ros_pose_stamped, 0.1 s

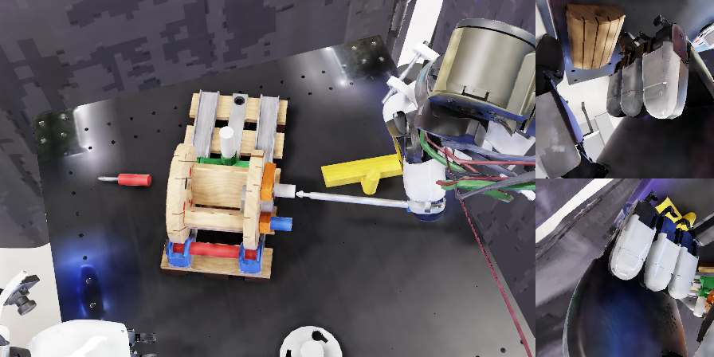R 412 -166 108, -36 38 -85, -81 33 49, 11, tips 33 88 68, 33 51 73, 25 75 6, 39 75 -6, 52 74 -22. L 331 202 17, -26 0 -97, -2 -100 0, 60, tips 21 -111 72, 20 -26 75, 23 -72 9, 39 -70 -3, 56 -67 -12. Camera 171 74 698, 47 -14 -87, -29 -96 0
right_pose: {position: {x: 0.4117, y: -0.1659, z: 0.1085}, orientation: {x: 0.513, y: -0.814, z: -0.267, w: 0.055}}
right_gripper: {position: 0.0109}
right_thumb: {thumb_x: 0.0334, thumb_y: 0.0878, thumb_z: 0.0684}
right_index: {index_x: 0.0333, index_y: 0.0511, index_z: 0.0734}
right_middle: {middle_x: 0.0246, middle_y: 0.0748, middle_z: 0.0062}
right_ring: {ring_x: 0.0394, ring_y: 0.0751, ring_z: -0.0061}
right_little: {little_x: 0.0522, little_y: 0.0742, little_z: -0.0223}
left_pose: {position: {x: 0.3305, y: 0.2016, z: 0.0167}, orientation: {x: 0.991, y: -0.012, z: -0.130, w: 0.000}}
left_gripper: {position: 0.0596}
left_thumb: {thumb_x: 0.0211, thumb_y: -0.1108, thumb_z: 0.0718}
left_index: {index_x: 0.0200, index_y: -0.0262, index_z: 0.0745}
left_middle: {middle_x: 0.0227, middle_y: -0.0722, middle_z: 0.0087}
left_ring: {ring_x: 0.0393, ring_y: -0.0705, ring_z: -0.0032}
left_little: {little_x: 0.0558, little_y: -0.0671, little_z: -0.0121}

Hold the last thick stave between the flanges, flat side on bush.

right_gripper: {position: 0.0000}
right_thumb: {thumb_x: 0.0334, thumb_y: 0.0880, thumb_z: 0.0685}
right_index: {index_x: 0.0333, index_y: 0.0510, index_z: 0.0734}
right_little: {little_x: 0.0522, little_y: 0.0742, little_z: -0.0224}
left_pose: {position: {x: 0.3301, y: 0.2009, z: 0.0111}, orientation: {x: 0.991, y: -0.009, z: -0.131, w: -0.001}}
left_gripper: {position: 0.0520}
left_thumb: {thumb_x: 0.0212, thumb_y: -0.1102, thumb_z: 0.0718}
left_index: {index_x: 0.0201, index_y: -0.0268, index_z: 0.0745}
left_middle: {middle_x: 0.0228, middle_y: -0.0722, middle_z: 0.0088}
